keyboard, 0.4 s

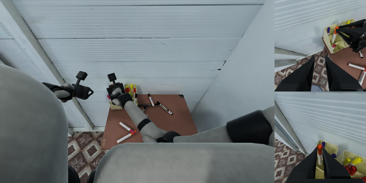R -172 490 529, -45 35 82, 87 -2 49, 15. L -294 461 447, 25 71 66, 94 0 -35, 29. Base. Camera 665, 0 72 70, 100 0 0

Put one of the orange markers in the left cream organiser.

R> a4 f25 w6 i2 j1 x15
